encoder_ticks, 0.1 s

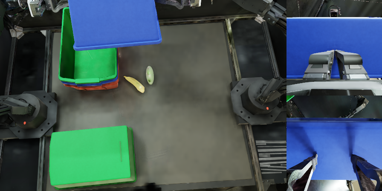R joints -43 -15 11 84 42 -52, 195 -49 487, 1 100 0, -85 1 53, 63. L joints 67 -29 22 -88 70 55, 198 173 480, -1 -100 2, -85 2 53, 0. Camera -285 9 1061, 31 -1 -95, -6 -100 -1
1560,1876,2177,3009,2528,1458,63,2812,1724,2302,1049,2842,2669,0

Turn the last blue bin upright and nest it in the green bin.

1585,1910,2171,3014,2534,1798,63,2779,1758,2299,1025,2843,2332,0
